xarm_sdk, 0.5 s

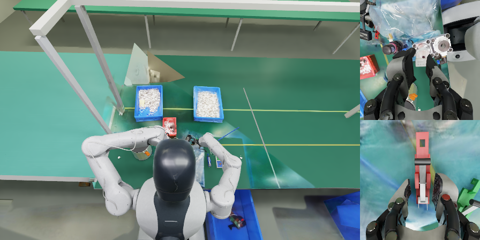R 519 -162 18, 17 40 -90, 91 -42 -1, 37. L 294 -16 379, -8 -46 -89, -99 17 0, 15. Camera -108 -20 1408, 55 -1 -84, 2 -100 2
right.set_servo_cartesian([519.0, -162.4, 17.8, -179.4, -25.6, 64.9])
right.set_gripper_position(259)
left.set_servo_cartesian([293.7, -15.8, 378.6, -179.9, -27.5, -99.8])
left.set_gripper_position(106)

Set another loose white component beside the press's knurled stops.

right.set_servo_cartesian([519.1, -162.4, 17.8, -179.3, -25.5, 64.8])
right.set_gripper_position(262)
left.set_servo_cartesian([289.5, -15.3, 377.1, -180.5, -26.8, -99.8])
left.set_gripper_position(0)
